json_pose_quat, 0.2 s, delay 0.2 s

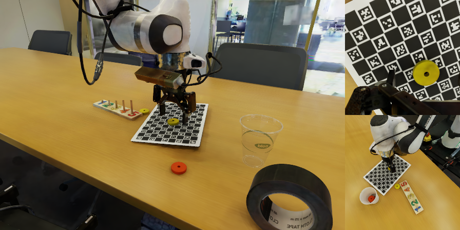R 588 -126 26, 1 0 -100, 25 97 0, 88. Camera -9 -370 352, 83 35 -43, 39 -92 1
{"arm": {"position": [0.588, -0.126, 0.026], "rotation": [0.004, 0.128, 0.992, -0.002], "gripper": 0.088}}

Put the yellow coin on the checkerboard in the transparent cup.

{"arm": {"position": [0.589, -0.125, 0.026], "rotation": [-0.003, 0.128, 0.992, -0.002], "gripper": 0.044}}
